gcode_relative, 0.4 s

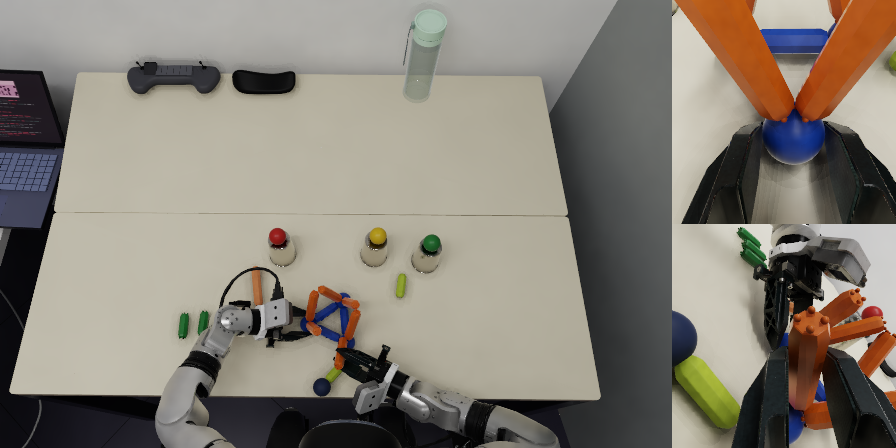R 209 -4 73, 50 86 -12, 63 -26 73, 17. L 284 61 20, 4 -88 -48, -100 -4 -1, 34. Camera 39 2 1020, 42 -1 -91, -4 -100 -1

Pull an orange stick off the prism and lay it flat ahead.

T1 G91 G1 X-8.3 Y0.1 Z5.0 A0.7 B-1.4 C0.4 S0.0
T2 G91 G1 X0.0 Y0.0 Z0.0 A0.0 B0.0 C0.0 S0.0
